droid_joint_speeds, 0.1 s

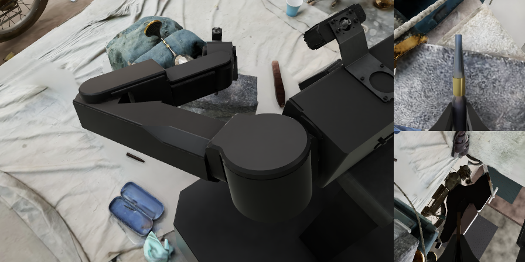R joints -27 10 90 -131 56 60 57, 203 119 382, 67 66 -34, -12 54 83, 3. L joints 67 -20 -97 115 72 63 -62, 372 -2 355, 27 -20 -94, -57 -82 0, 12. Camera -128 414 1155, 42 -30 -86, -58 -82 0

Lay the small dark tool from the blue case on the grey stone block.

[0.00, 0.00, 0.00, 0.00, 0.00, 0.00, 0.00, 1.00, 0.01, 0.00, 0.00, 0.00, 0.00, -0.01, 0.00, 1.00]
